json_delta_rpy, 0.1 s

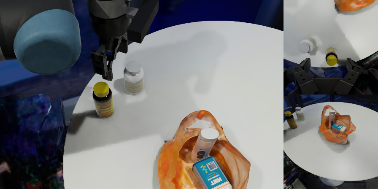R 422 102 217, 0 0 -100, -66 -75 0, 76. Camera 326 -328 730, 19 53 -83, 94 -34 0

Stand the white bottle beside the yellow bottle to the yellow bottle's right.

{"arm": {"position": {"x": 11.6, "y": 12.1, "z": -16.7}, "rotation": {"roll": 0.0, "pitch": -0.2, "yaw": 0.2}}}
